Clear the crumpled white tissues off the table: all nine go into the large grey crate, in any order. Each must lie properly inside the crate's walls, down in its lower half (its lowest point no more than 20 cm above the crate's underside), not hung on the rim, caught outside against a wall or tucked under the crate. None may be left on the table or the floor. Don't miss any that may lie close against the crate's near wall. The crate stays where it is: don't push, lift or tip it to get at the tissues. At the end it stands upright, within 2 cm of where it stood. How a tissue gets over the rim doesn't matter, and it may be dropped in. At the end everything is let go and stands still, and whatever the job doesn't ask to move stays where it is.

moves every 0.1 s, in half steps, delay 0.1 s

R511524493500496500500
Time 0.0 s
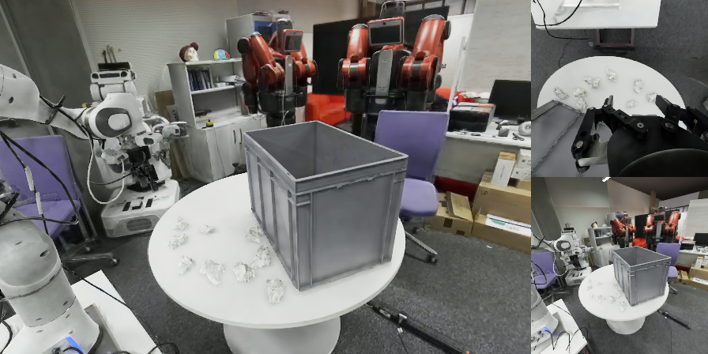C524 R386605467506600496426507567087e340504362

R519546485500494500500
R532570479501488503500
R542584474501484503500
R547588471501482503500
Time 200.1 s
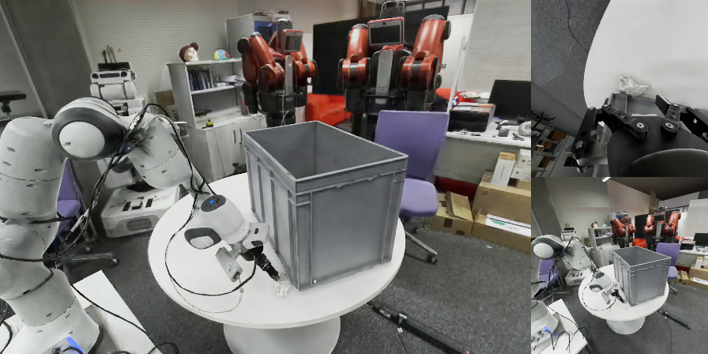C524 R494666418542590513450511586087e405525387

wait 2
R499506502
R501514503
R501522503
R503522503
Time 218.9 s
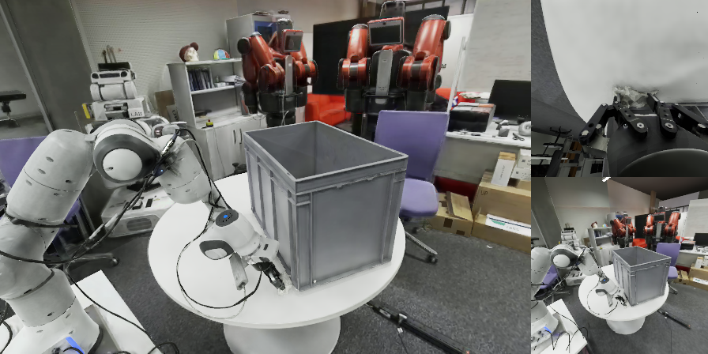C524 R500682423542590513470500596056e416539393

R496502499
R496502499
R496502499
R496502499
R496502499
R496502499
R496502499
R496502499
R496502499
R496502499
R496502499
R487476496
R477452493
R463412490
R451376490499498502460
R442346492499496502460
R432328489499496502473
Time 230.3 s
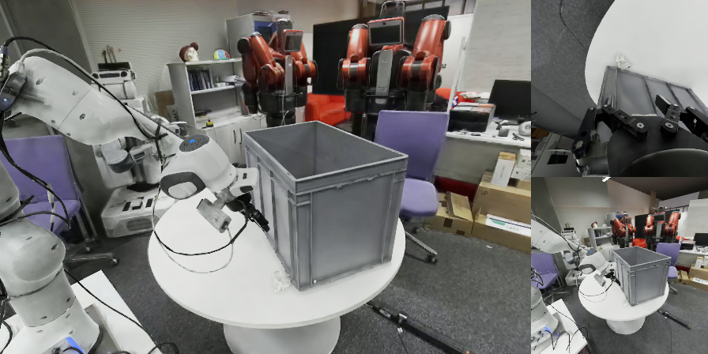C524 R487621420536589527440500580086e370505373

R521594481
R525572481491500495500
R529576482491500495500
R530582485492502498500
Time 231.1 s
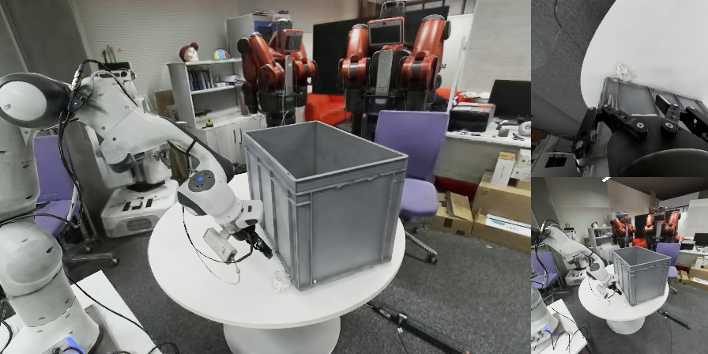C524 R488644418536589528439500579086e382513393

R529590488
R528576486
R529570488
R530560493
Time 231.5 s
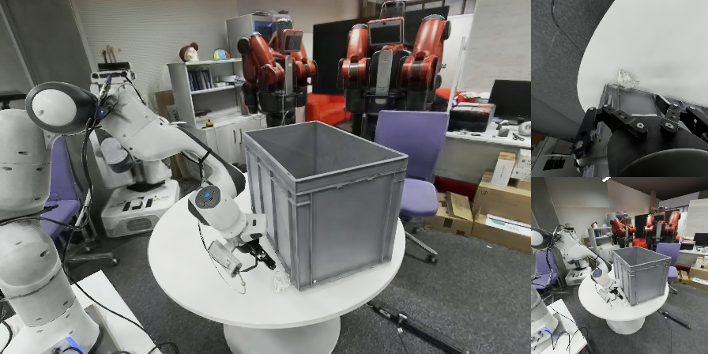C524 R490655418535589528439500579086e388518400

R527554496
R525548493
R524542491
R520534490
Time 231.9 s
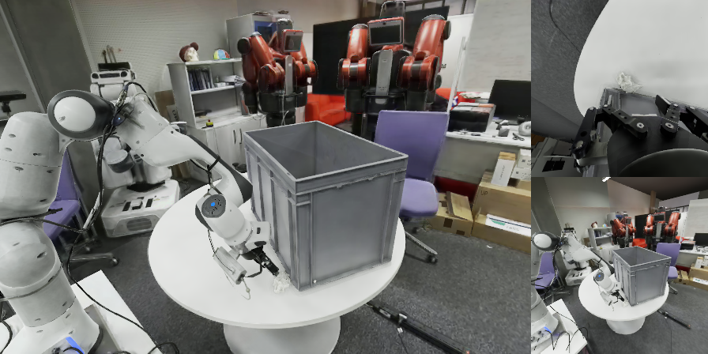C524 R492662419535589528439500579086e393523404

R518530489
R516526488
R516526488
R516526488
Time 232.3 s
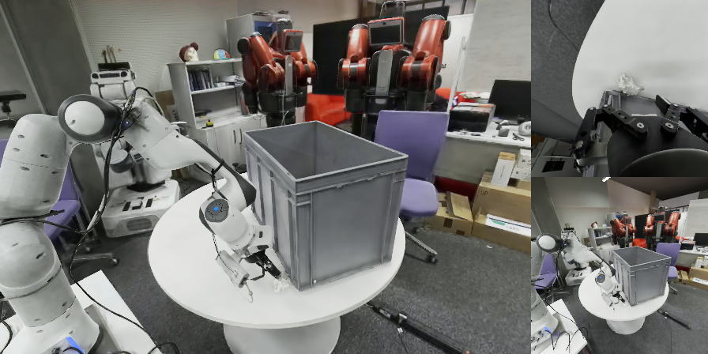C524 R493665420535589528439500579086e395526406

R514522488
R513518487
R511512485
R511508485
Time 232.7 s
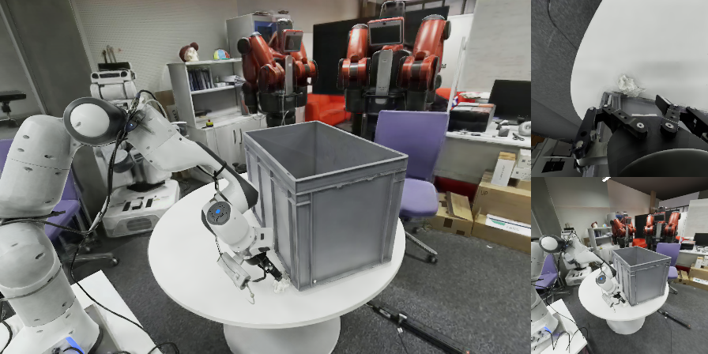C524 R493667420535589528439500579086e396528407

R509508486
R509508486
R506508487
R505506491
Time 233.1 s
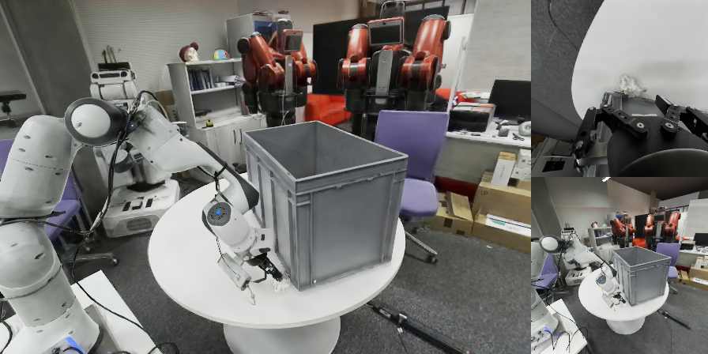C524 R494668419536589527439500579086e397528407

R504504495
hold
hold
hold
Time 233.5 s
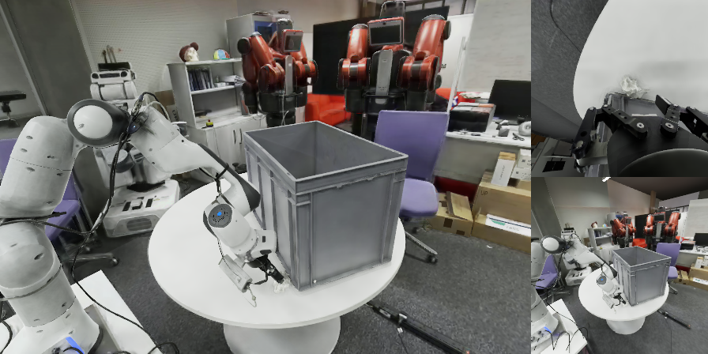C524 R495669418536590527439501579086e398529407

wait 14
R499502504500494500500
R501506509500490500500
R502510513503486499500
R503512518504484499500
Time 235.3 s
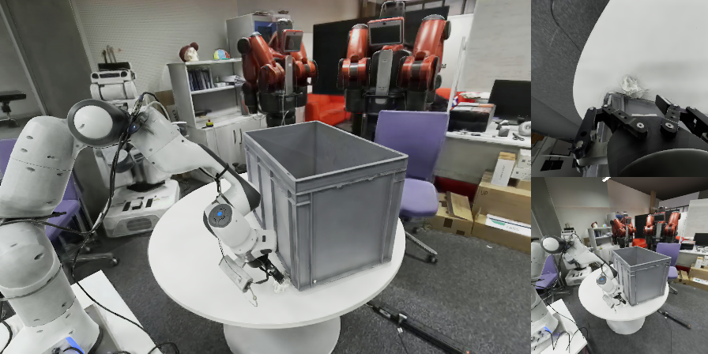C524 R495669419536589527437502578086e398529407

R505514518504486501500
R508518515504484501500
R508522513504482501500
R509528511504480501500
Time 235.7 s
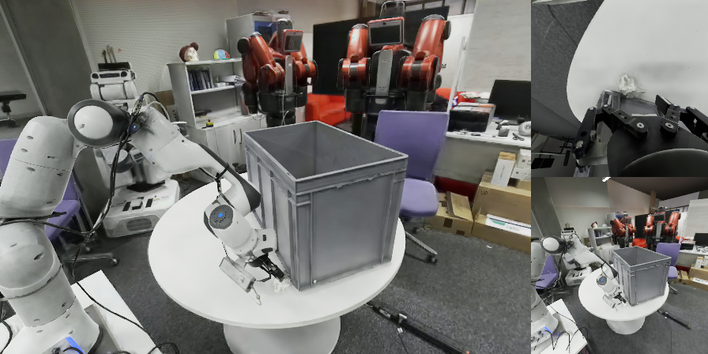C524 R495669421535589530431502573086e398529407

R509530511504480499500
R510526509504482501500
R510528509504486501500
R509528511504490501500
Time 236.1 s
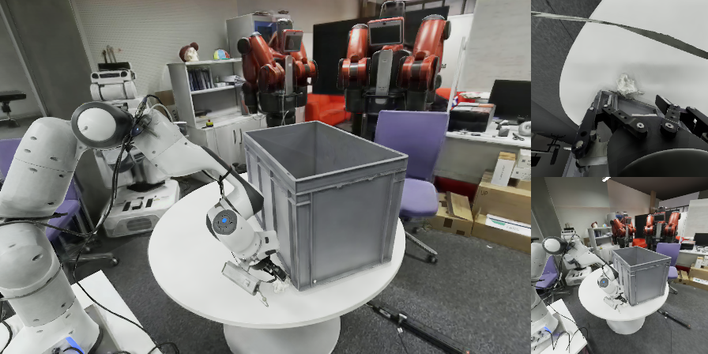C524 R495671422532588534425502566086e400531407

R509530511502492501500
R508530513502492501500
R507528511504492501500
R507528511504494501500
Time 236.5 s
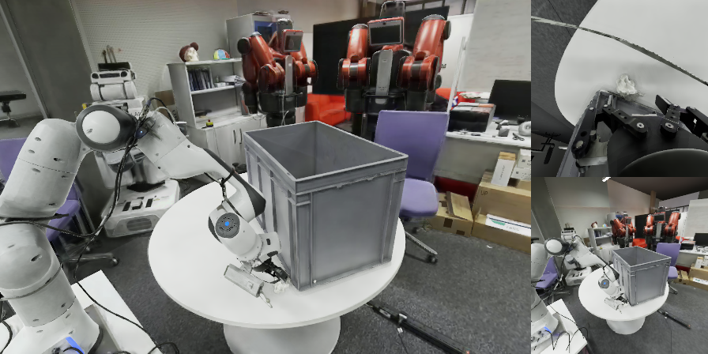C524 R495674423532588535422503563086e401532408

R508530507
R508530507
R508532507
R508528507
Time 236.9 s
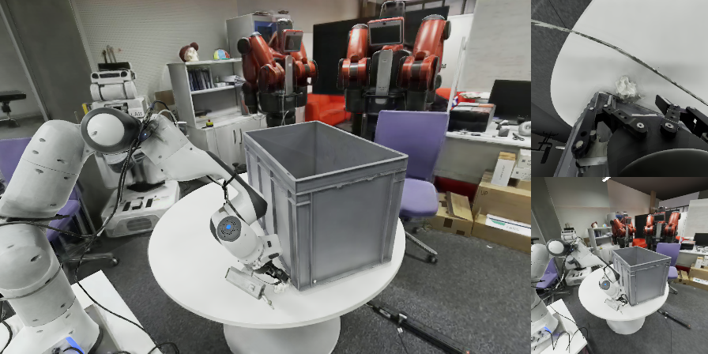C524 R496676423531588535422503562086e403534409

R508530507
R508530507
R508530507
R508532507
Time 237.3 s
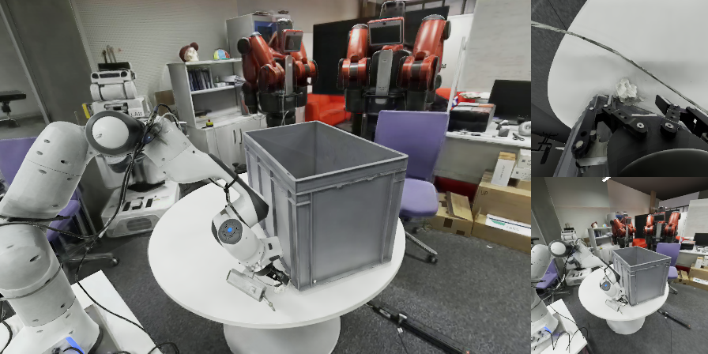C524 R496679424531588535422503562086e404536410

R506530506
R506524506
R505518504
R505514504
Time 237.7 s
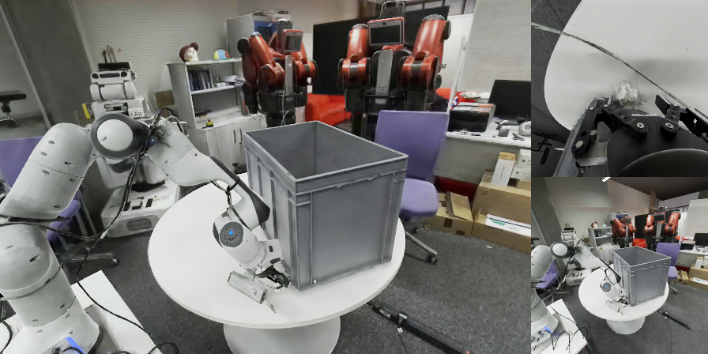C524 R497681424531588535421503562086e405538410

R505510504
R504510506
R505510504
R504508501
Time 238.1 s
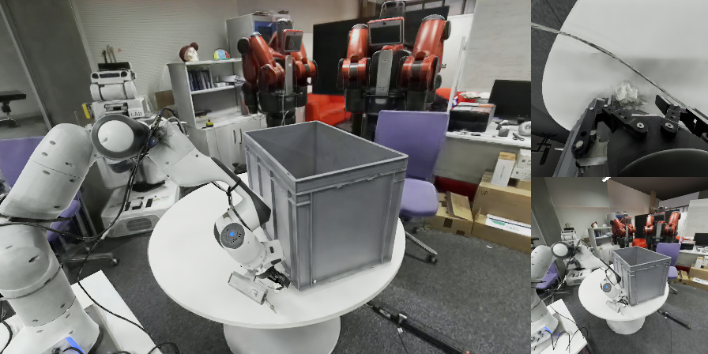C524 R497682424531588536421502562086e406539410

R502506501
hold
hold
hold
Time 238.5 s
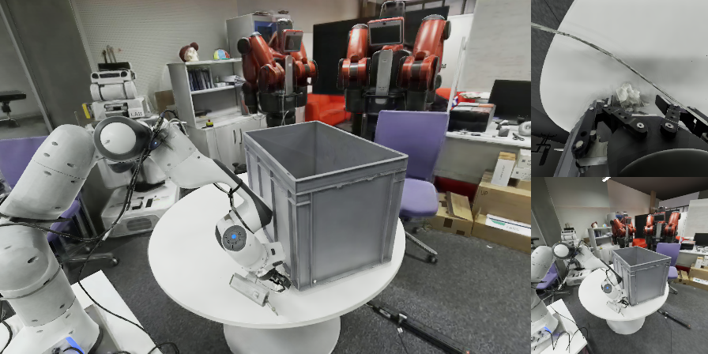C524 R497683424530588537421501562086e407540410

hold
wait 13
R498498499500500500460
R498498499500500500460
R498498499500500500460
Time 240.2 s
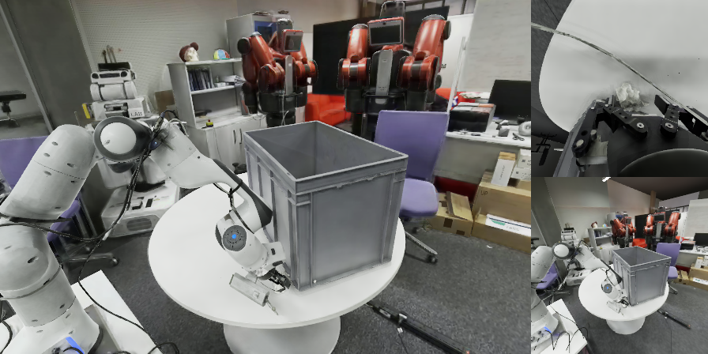C524 R497683425530588537421501561075e407540410

R498498499500500500460
R498498499500500500460
R498498499500500500460
R498498499500500500460
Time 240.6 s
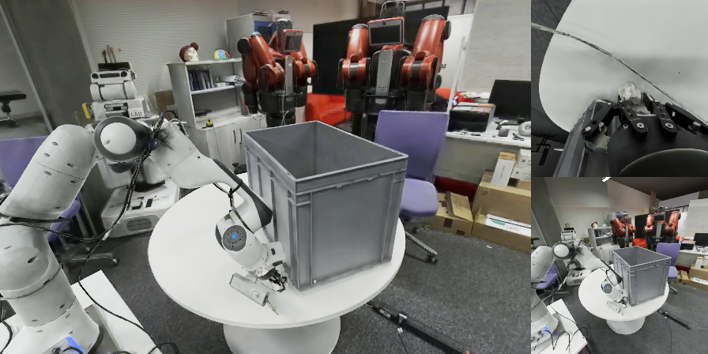C524 R497683425530588537421501561042e407540410

R498498499500500500460
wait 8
R490476491
R485452482
R476414476
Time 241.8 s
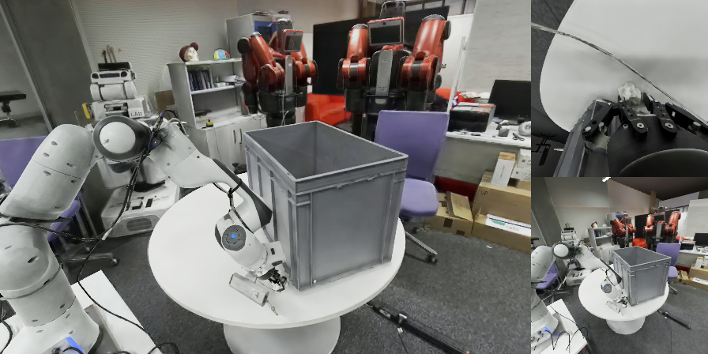C524 R497682424530588537421501561042e406538409

R469384473
R464358476500504500490
R460346481
R458340488500506500490
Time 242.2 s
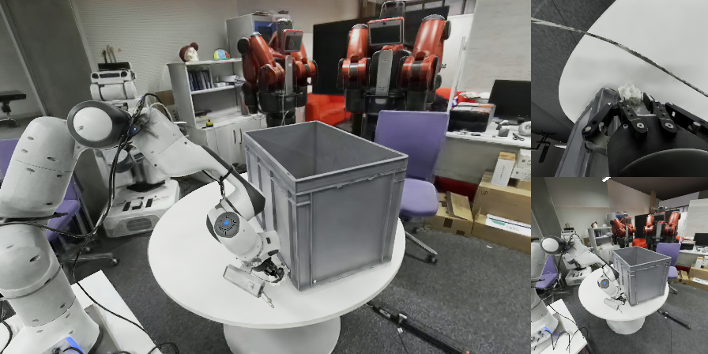C524 R495667419531588536421503561042e398528404

R458340493500506500490
R463340498500506500490
R466340502499506497490
R472338503499508496490
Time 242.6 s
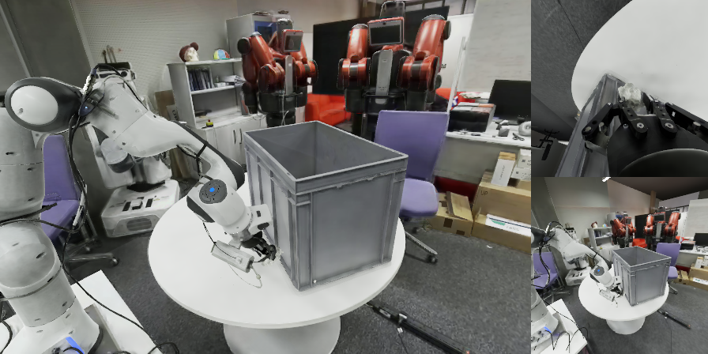C524 R490644418531589533421505561042e384514391

R473338506499508496490
R476336509502508494490
R479334508502508492490
R482330509502508492490
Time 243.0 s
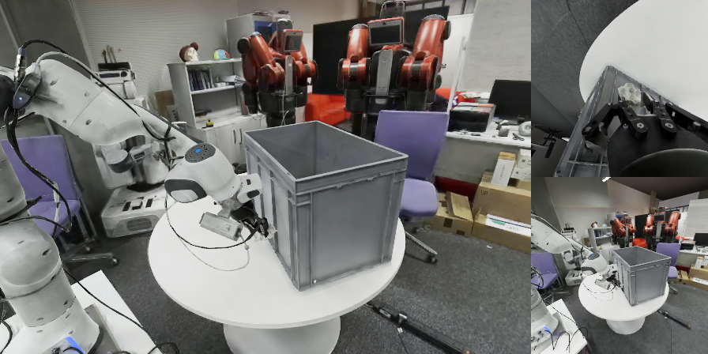C524 R486622419533590529422508562042e371506374

R485330508502508494490
R495328509499508496490
R505330512497508495490
R523332520496510494490
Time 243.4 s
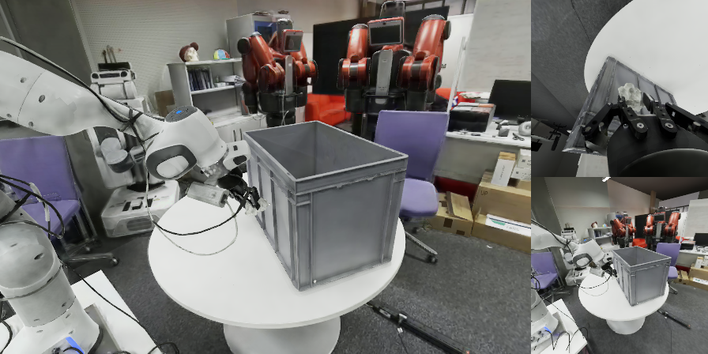C524 R482599421536588530423510564042e358504360

R538336527494510494490
R559348538491510495490
R578356546491510495490
R603376559489512496490
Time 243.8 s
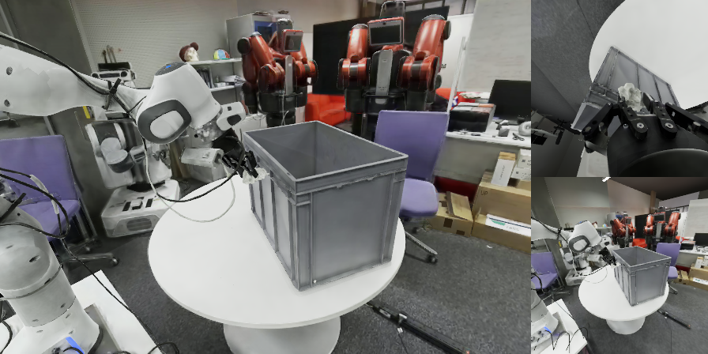C524 R484575425539587529424512564042e353504357

R626398570489512496490
R635434575488512498490
R637462578488510498490
R632478580492510499490
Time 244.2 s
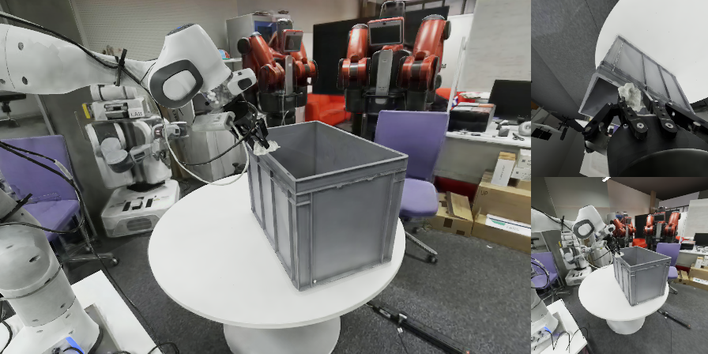C524 R495559432542587526426516565042e359504365

R602488567496508501490
R597492565497508501490
R597492563497506501490
R605492565497506501490
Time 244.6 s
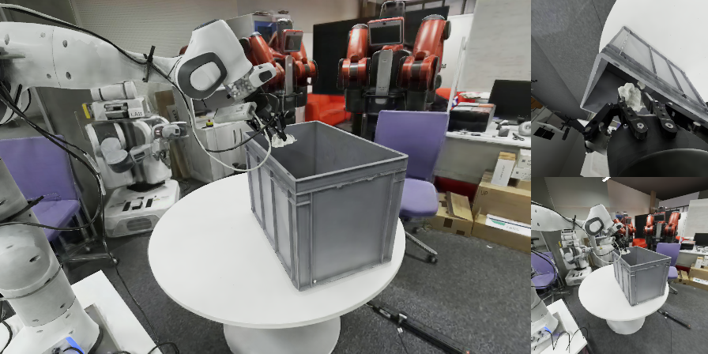C524 R507558440543587522427519566042e370505376

R592496555500506500490
R592504553
R585508549
R579508547
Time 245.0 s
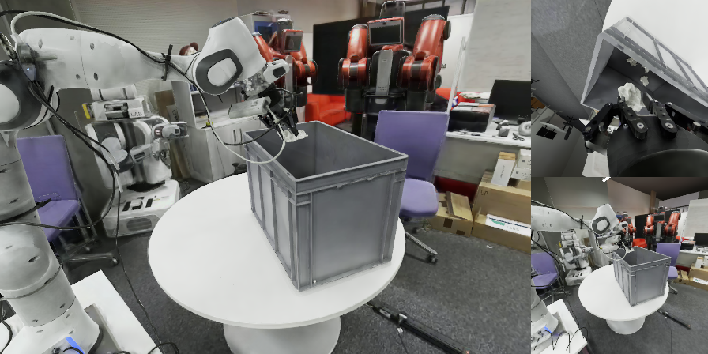C524 R516557446544587521429519567042e378509383

R574508545
R561508539
R555508537
R548510532
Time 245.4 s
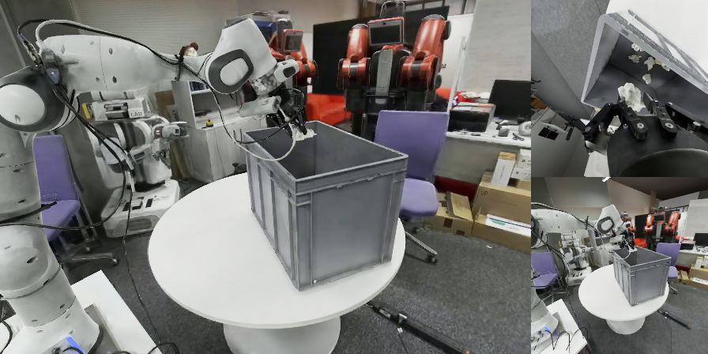C524 R523557449544587521430519568042e384512388

R546508532
R545510531
R544512533
R542512533
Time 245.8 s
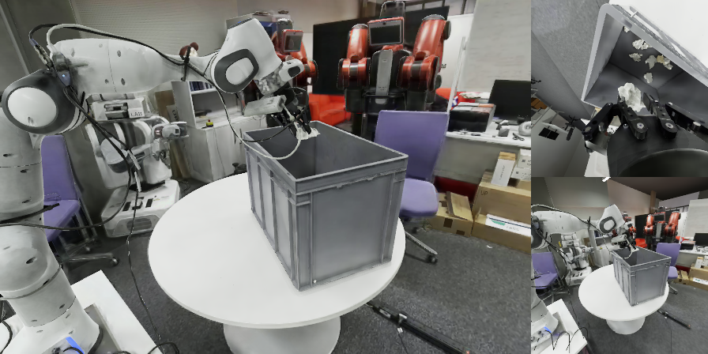C524 R526557450544587520430520569041e387514391

R538514531
R533512528
R530512524
R526510523
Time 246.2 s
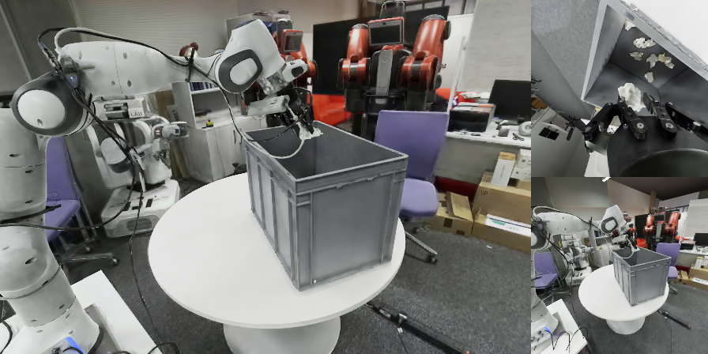C524 R528558452544587520430520569041e389516392

R524510523
R522510522
R522510522
R523508520
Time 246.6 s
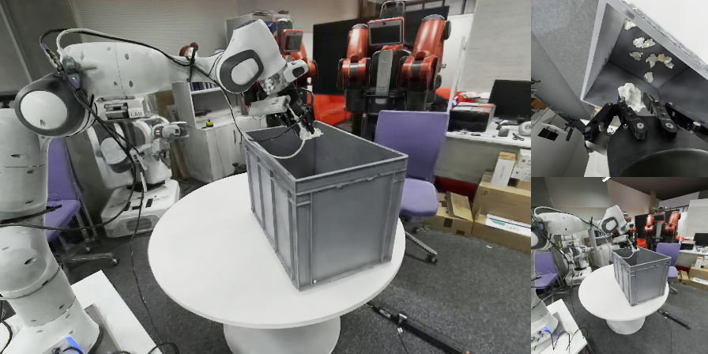C524 R528559452543588520430519568041e390517393

R520500517
R515492513
R506486508
R499484502
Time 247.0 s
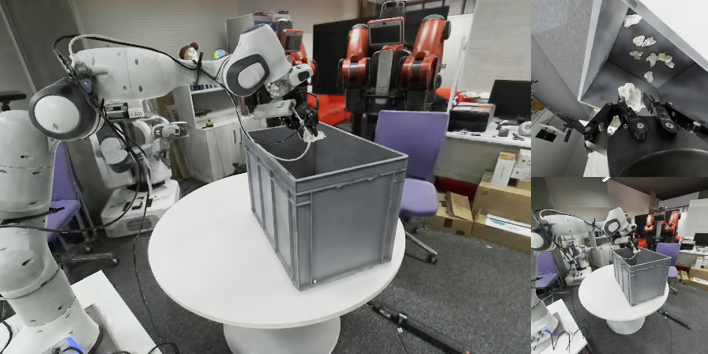C524 R531561454543588521429519568041e394519394

R494488498
R495496496
R493500496
R493502496
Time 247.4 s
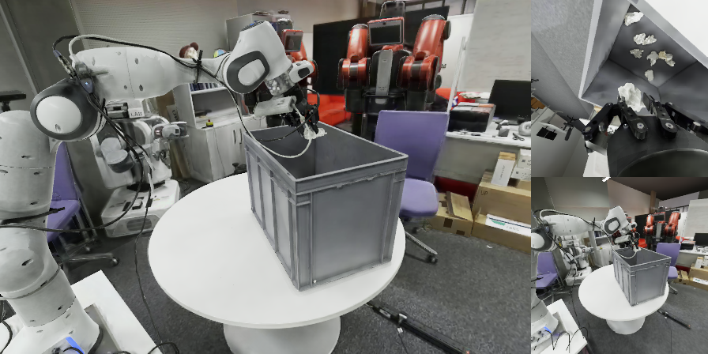C524 R532559455544587521429519568041e394519395

R492502498
R492502498
R492502498
R492502498
R492502498
R494500498
R494498498
R496498501
hold
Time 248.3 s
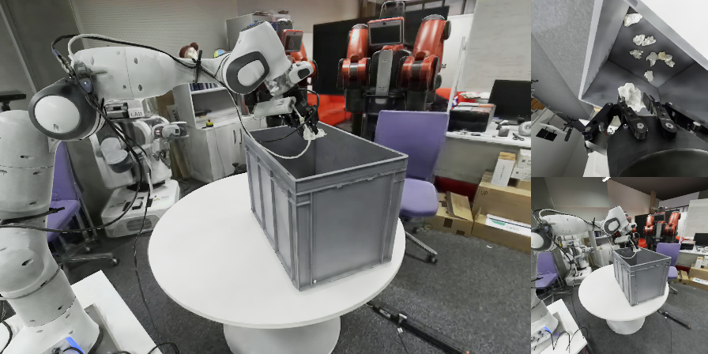C524 R531559454543588521429519568041e394519394

hold
hold
hold
hold
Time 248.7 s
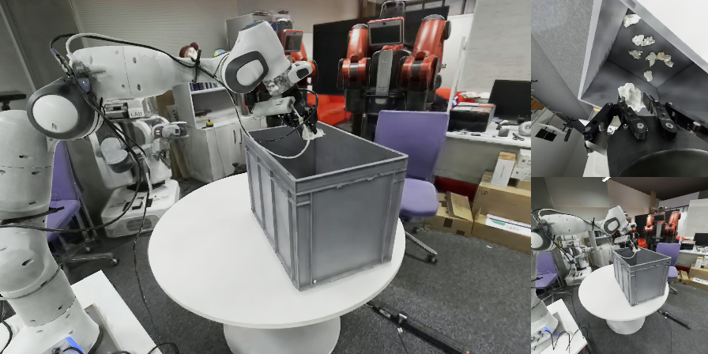C524 R530559454543588521429518568041e393519394

R504500499
R504500499
R504498499498500499540
R503498499498500499540
R501496498498500499540
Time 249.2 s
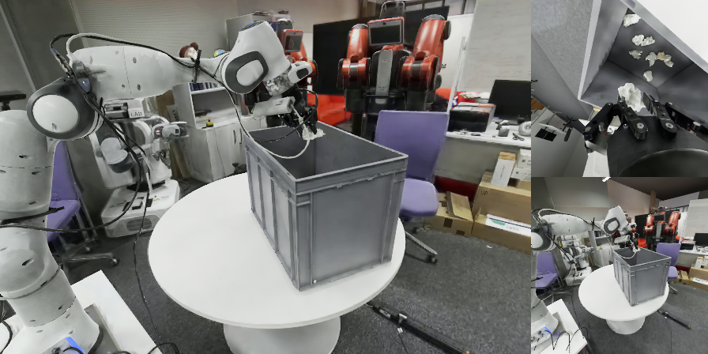C524 R530559455543588521429518568046e393519394

R499494497498500499536
R492482493498500499522
R485470489498500499509
R468448481
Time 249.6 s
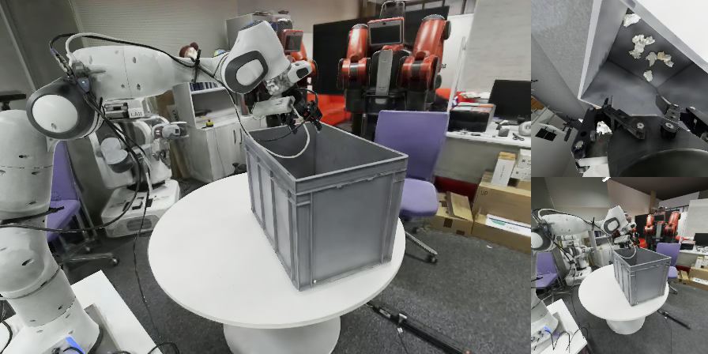C524 R530558455543588522429518568087e393518394

R456434475
R447432470
R443434467
R449446469495504503500
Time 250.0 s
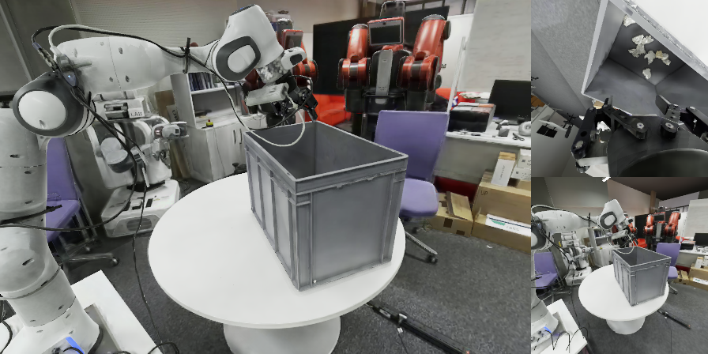C524 R526549453544587523428519567086e389515391

R454458473495504503500
R469478479495506503500
R480494485497506503500
R489504488496506505500
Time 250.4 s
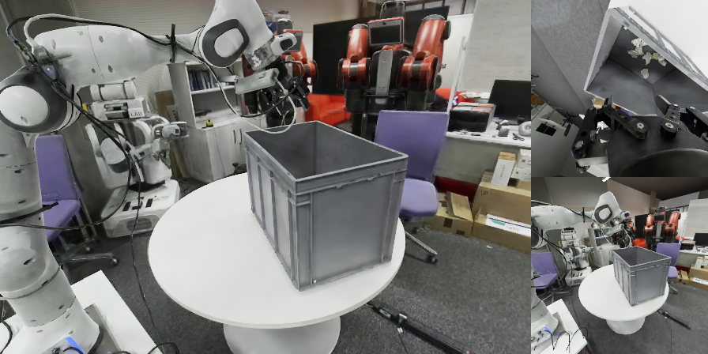C524 R521541450544587523428519566086e385512388

R494508487496508505500
R495506488497508503500
R497504489497508503500
R497504491497506503500
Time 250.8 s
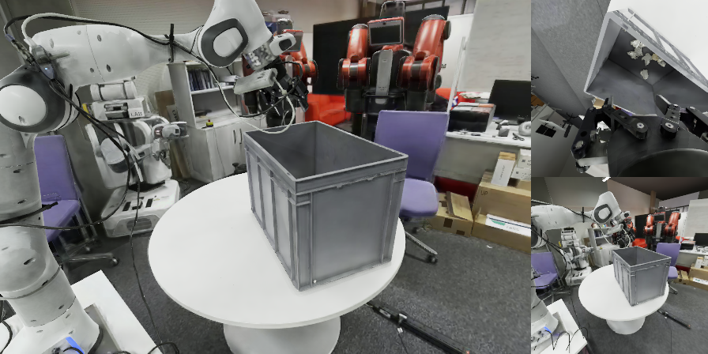C524 R520541450544587522428519567086e384512388

R497502495
hold
R501496498
R500496500
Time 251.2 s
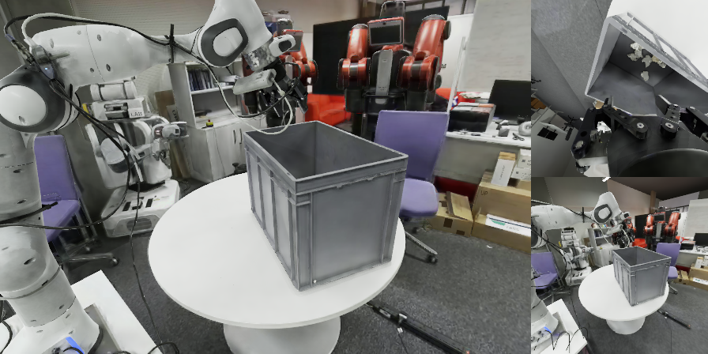C524 R519542449543588521429519568086e384512388

R502496501
R502496501
R502496501
hold
hold
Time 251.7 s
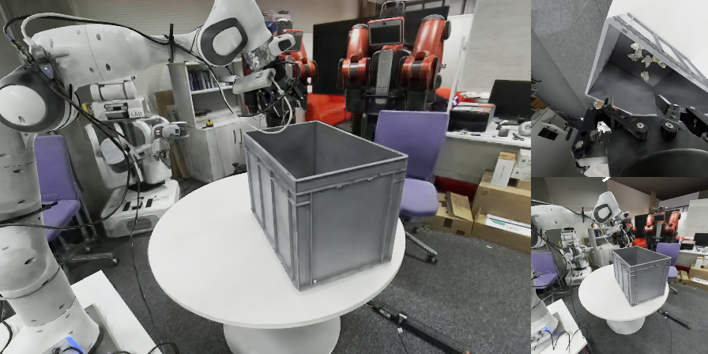C524 R519542449543588520429519568086e384512388

hold
hold
hold
hold
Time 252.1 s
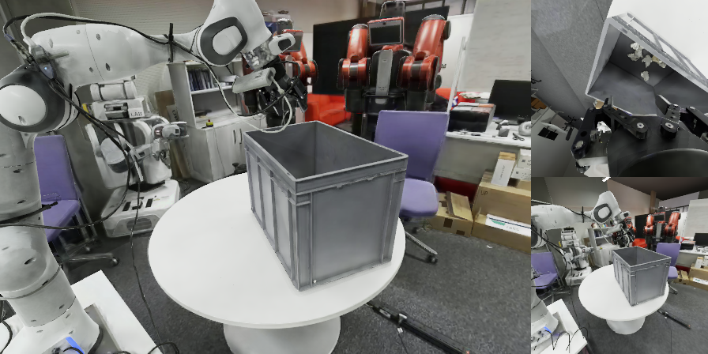C524 R519542449543588520429519568086e384512388

hold
hold
hold
hold
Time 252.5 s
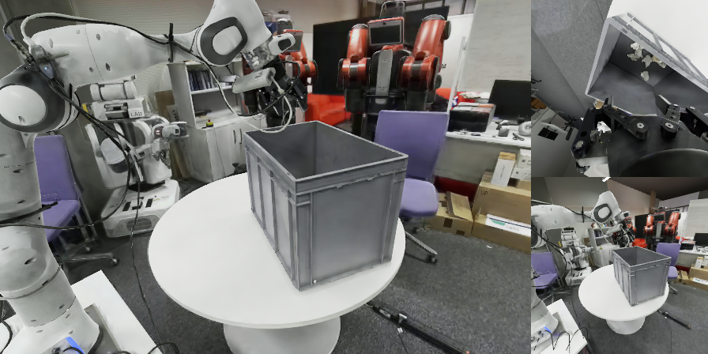C524 R519542449543588520429519568086e384512388

hold
hold
hold
hold
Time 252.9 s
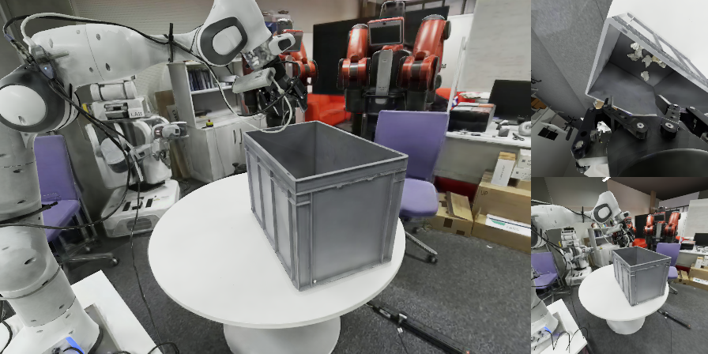C524 R519542449543588520429519568086e384512388

done
